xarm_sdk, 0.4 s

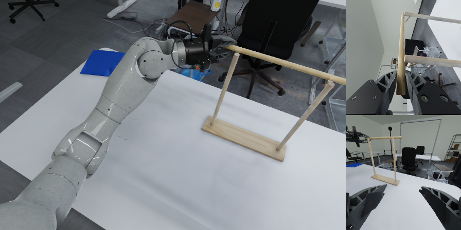R 357 -403 253, 89 38 -26, 39 -92 -2, 79. L 669 81 384, 69 -72 -7, -11 0 -99, 15. Camera 96 -14 787, 53 27 -81, 46 -89 0
right.set_servo_cartesian([356.7, -402.9, 253.0, -176.6, -75.1, 19.7])
right.set_gripper_position(850)
left.set_servo_cartesian([669.5, 81.0, 384.4, -94.1, -4.6, -136.0])
left.set_gripper_position(166)

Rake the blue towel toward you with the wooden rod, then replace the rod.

left.set_servo_cartesian([663.5, 134.4, 428.1, -92.5, -3.1, -127.4])
left.set_gripper_position(0)
